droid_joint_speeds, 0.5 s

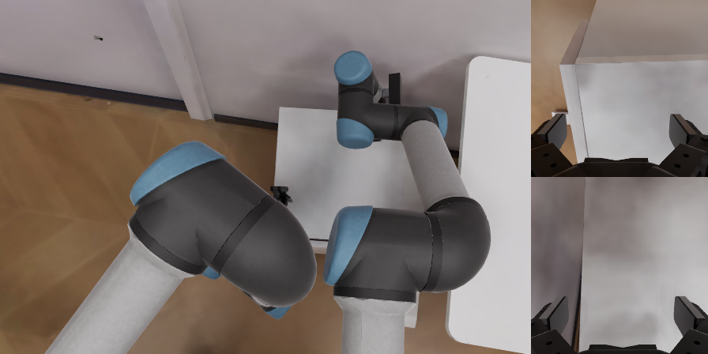R joints -176 0 42 -129 -114 89, 799 -151 -240, -2 -41 -91, -99 -10 6, 85. L joints -210 -16 110 -199 -104 -127, 505 46 -230, 10 -33 -94, 99 10 7, 85. Camera 320 69 989, 23 4 -97, 16 -99 0

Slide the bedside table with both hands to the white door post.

[0.00, 0.00, 0.00, 0.00, 0.00, 0.00, 0.00, -0.01, 0.02, -0.02, 0.00, 0.00, -0.01, 0.00]
